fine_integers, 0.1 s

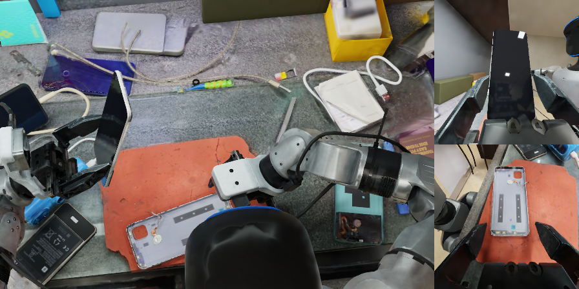R 218 4 41, -17 65 -74, 96 26 1, 82. L 266 160 210, 15 -89 44, -99 -10 13, 70. Camera -68 46 882, 42 -5 -90, -11 -99 0
21770,420,4051,-15087,-19840,-5918,8207,26561,15967,21048,9973,-7235,14105,7001

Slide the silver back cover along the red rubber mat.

21574,177,2426,-15177,-19793,-5938,8220,26569,16064,21651,9803,-7327,14337,2952
